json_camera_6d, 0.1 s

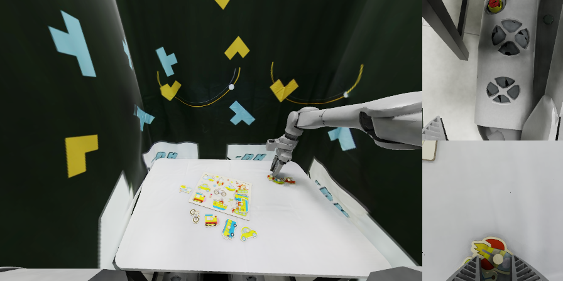R 373 187 778, -11 85 51, 16 -49 85, 30. L -199 645 378, 0 72 70, 99 -9 9, 119. Base. Camera 598, 1 -86 -51
{"right": {"position": [0.373, 0.187, 0.778], "rotation": [-0.981, -0.176, 0.086, 0.164, -0.493, 0.855], "gripper": 0.030}, "left": {"position": [-0.199, 0.645, 0.378], "rotation": [-0.129, -0.693, 0.710, 0.992, -0.092, 0.090], "gripper": 0.119}, "base": [0.000, 0.000, 0.000]}

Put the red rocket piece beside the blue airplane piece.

{"right": {"position": [0.374, 0.191, 0.778], "rotation": [-0.981, -0.173, 0.086, 0.161, -0.490, 0.857], "gripper": 0.030}, "left": {"position": [-0.199, 0.645, 0.378], "rotation": [-0.129, -0.693, 0.710, 0.992, -0.092, 0.090], "gripper": 0.119}, "base": [0.000, 0.000, 0.000]}
